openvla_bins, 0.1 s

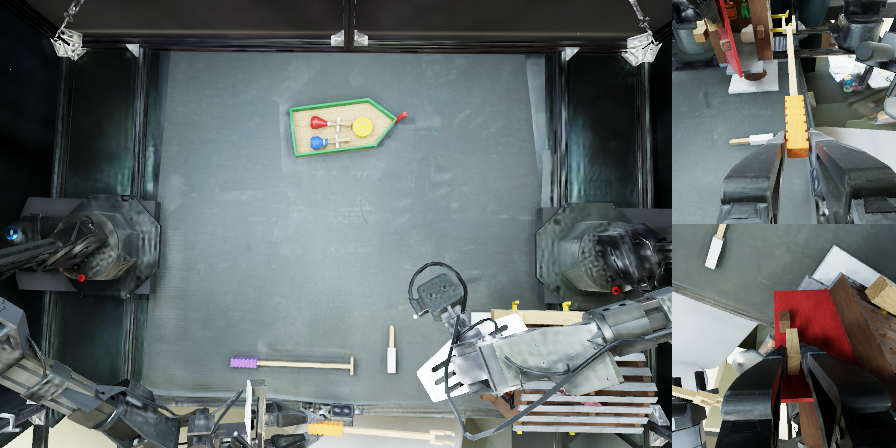R 194 201 636, 13 25 96, 87 -49 1, 9. L -30 314 660, 97 6 24, -4 100 -7, 16. Camera 870, -2 -7 -100

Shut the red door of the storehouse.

129 131 128 126 128 114 22 128 128 128 128 128 128 0
